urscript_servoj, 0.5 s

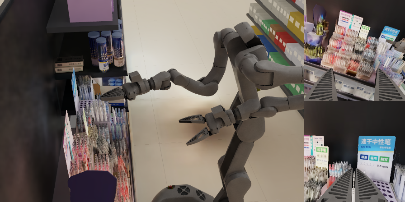R joints -63 5 -25 -120 -4 -42 -6, 688 39 376, 95 29 -7, 29 -96 3, 5. L joints 166 17 -16 -168 -36 -3 14, 316 263 302, 95 1 -32, 11 -95 28, 119. Camera 621 1561 1385, -10 -82 -56, -99 12 0
servoj([-1.1035, 0.0875, -0.4434, -2.0951, -0.0615, -0.7320, -0.1020]) # right
rq_move(244) # right
servoj([2.9013, 0.2965, -0.2766, -2.9382, -0.6322, -0.0596, 0.2486]) # left
rq_move(2) # left

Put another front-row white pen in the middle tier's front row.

servoj([-1.1013, 0.0605, -0.4549, -2.2982, -0.0343, -0.9198, -0.1164]) # right
rq_move(252) # right
